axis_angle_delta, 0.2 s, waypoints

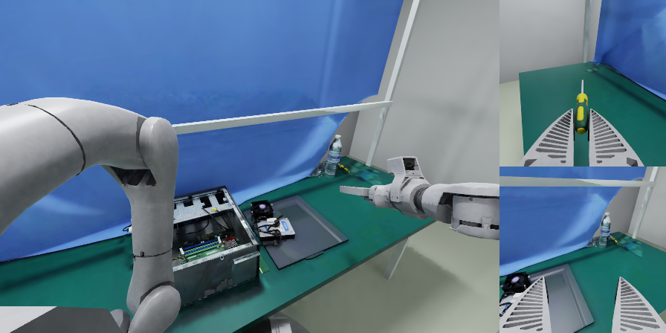R 316 -349 288, 88 2 -47, 1 -100 -2, 119. L -53 526 126, 10 90 -43, 100 -9 5, 25. Base. Camera -242 24 655, 89 -1 -45, -1 -100 0

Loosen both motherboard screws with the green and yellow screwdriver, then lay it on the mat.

right position: 0.0 0.0 0.0; gripper: 11.9
left position: 0.0 0.3 -2.9; rotation: 0.70 0.67 0.26 1.1; gripper: 0.0
base: 0.0 0.0 0.0
